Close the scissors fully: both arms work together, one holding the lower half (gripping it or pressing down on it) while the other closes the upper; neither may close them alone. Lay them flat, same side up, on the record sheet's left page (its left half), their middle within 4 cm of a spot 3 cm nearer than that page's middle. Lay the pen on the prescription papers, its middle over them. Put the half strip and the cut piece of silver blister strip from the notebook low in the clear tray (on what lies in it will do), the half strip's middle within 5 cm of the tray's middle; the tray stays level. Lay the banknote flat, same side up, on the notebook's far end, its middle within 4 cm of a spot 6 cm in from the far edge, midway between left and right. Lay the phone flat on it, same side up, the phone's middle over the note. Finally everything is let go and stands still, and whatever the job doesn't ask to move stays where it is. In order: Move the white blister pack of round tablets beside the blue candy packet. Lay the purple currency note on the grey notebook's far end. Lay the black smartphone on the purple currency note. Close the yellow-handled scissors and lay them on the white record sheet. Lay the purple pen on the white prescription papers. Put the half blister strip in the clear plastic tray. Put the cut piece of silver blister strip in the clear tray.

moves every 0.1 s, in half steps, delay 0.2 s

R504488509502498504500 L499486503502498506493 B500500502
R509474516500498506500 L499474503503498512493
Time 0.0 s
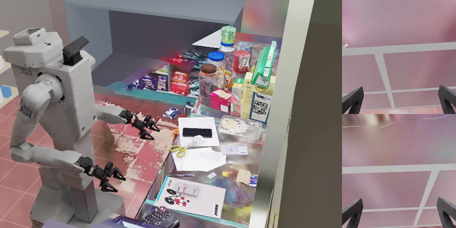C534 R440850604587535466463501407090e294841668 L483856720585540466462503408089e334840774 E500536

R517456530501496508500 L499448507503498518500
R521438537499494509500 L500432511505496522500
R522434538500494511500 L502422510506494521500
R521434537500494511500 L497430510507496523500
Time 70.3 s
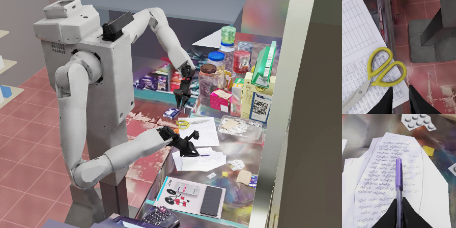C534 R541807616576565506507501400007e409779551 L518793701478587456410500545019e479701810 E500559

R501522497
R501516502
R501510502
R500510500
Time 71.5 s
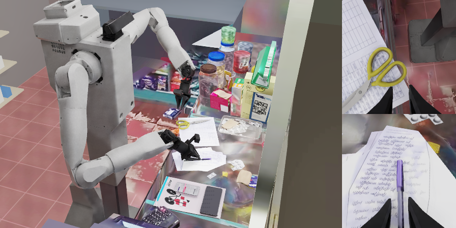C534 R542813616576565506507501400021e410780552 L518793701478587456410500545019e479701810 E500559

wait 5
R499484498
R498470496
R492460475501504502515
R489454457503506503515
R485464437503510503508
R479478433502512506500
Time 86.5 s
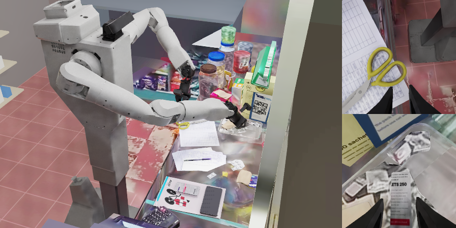C534 R608810688551576539548512413039e490743608 L518793701478587455410500544019e479701810 E500559

R461480431501510502518
R457494425501512502513
R454502428501512502507
R451500431501510502500
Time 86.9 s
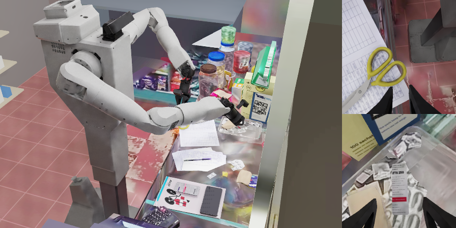C534 R603803681554576536544511411058e487745596 L518793701478587455410500544019e479701810 E500559

R450494436501510502500
R454490439500510500500
R454490439500510500500
R453492437500512500500
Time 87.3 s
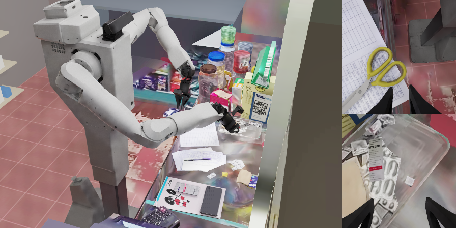C534 R594804667557576531536510407062e480751581 L518793701478587455410500544019e479701810 E500559

R452492435503512501500
R453494433503512501500
R454494434500510500500
R453492437500510500500
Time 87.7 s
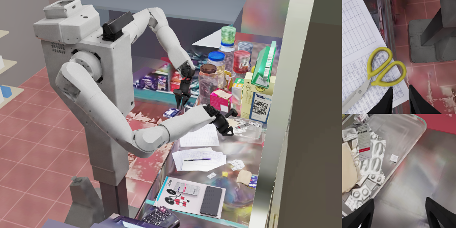C534 R583802655560576526528510405062e471754568 L518793701478587455410500544019e479701810 E500559

R454490439500512500500
R455490436502512499500
R453492437502510499500
R454494434500510500500
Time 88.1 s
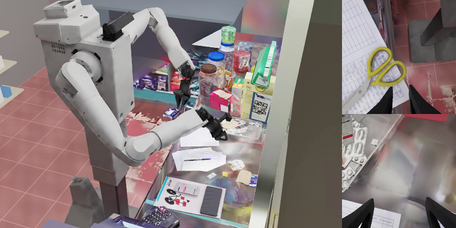C534 R576800645562575522522509403062e463756559 L518793701478587455410500544019e479701810 E500559

R456494434500512500500
R455490436500512500500
R451492438500512500500
R453492437500512500500
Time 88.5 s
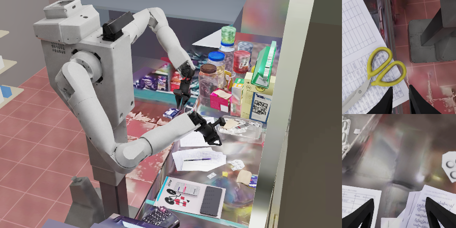C534 R566799632565575516514509401062e452757548 L518793701478587455410500544019e479701810 E500559

R452494435500510500500
R454494434500510500500
R454492434500512500500e436502465
R454492434500512500500e433502469
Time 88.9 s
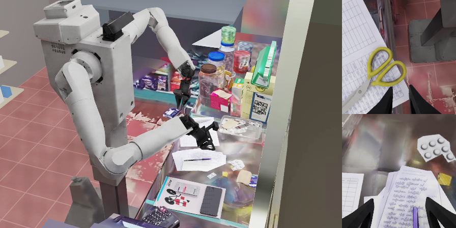C534 R557798620566574511507509401062e441757540 L518793701478587455410500544019e479701810 E500559

R448498441500510500500
R447502439500510500500
R451498433500512500500
R455492432497514499500
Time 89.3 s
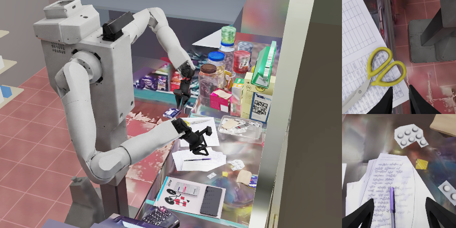C534 R547797609567574507500509400062e430756534 L518793701478587455410500544019e479701810 E500559

R454492434497512499500
R451494438500510500500
R450496436500512500500e431482474
R452494435500512500500e432482476
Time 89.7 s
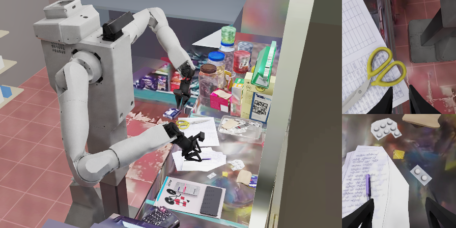C534 R540796598568573500493508401062e420754528 L518793701478587455410500544019e479701810 E500559

R447498439500510500500
R447500439500510500500
R451496433500512500500
R454492434498512501500
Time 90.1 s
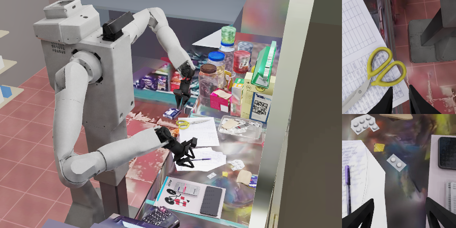C534 R531795586569572496485508401062e407750523 L518793701478587455410500544019e479701810 E500559

R453492437498512501500
R451494438500510500500
R451498438499510498500
R454500441499512498500e444468488
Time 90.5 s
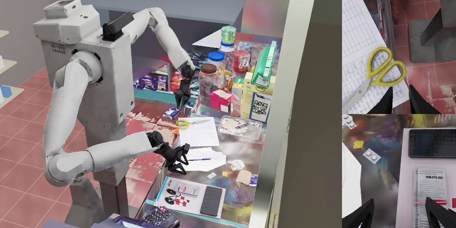C534 R521794573569572489477508403062e395742518 L518793701478587455410500544019e479701810 E500559

R469500461498508501500e461480494
R479518480
R490528496
R494526491
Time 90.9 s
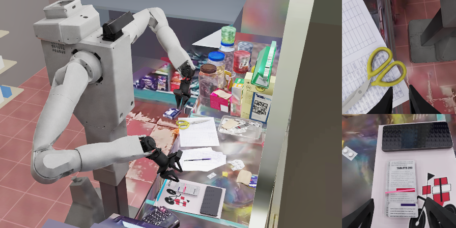C534 R515795564568571485471507404062e386738516 L518793701478587455410500544019e479701810 E500559

R493526492
R494518491500502500500
R498514496
R499514498
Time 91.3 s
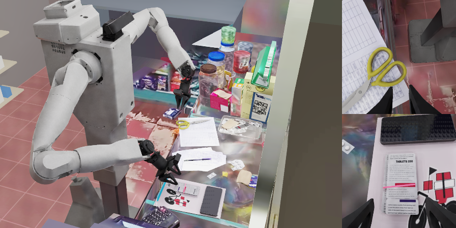C534 R514800564569571485472507404062e385738516 L518793701478587455410500544019e479701810 E500559

R500514500
R500512500
R500510500
R500506500
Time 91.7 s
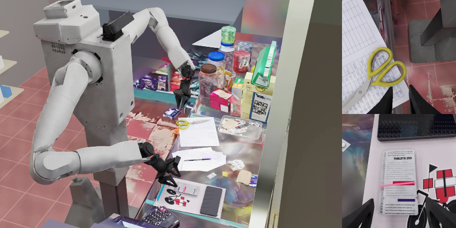C534 R513803564569571485471508405062e385739517 L518793701478587455410500544019e479701810 E500559

hold
hold
hold
hold
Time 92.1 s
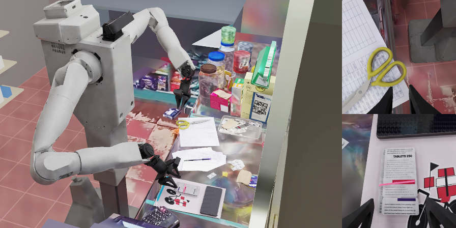C534 R513804564569571485471508405062e385740517 L518793701478587455410500544019e479701810 E500559

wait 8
R500508500
R500516500
R498520501
R497516503
R501512502
R501512502
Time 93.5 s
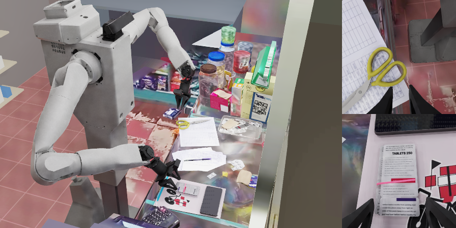C534 R513807563569571485471508405062e386741518 L518793701478587455410500544019e479701810 E500559

R500512500
R498514501
R498508501
hold
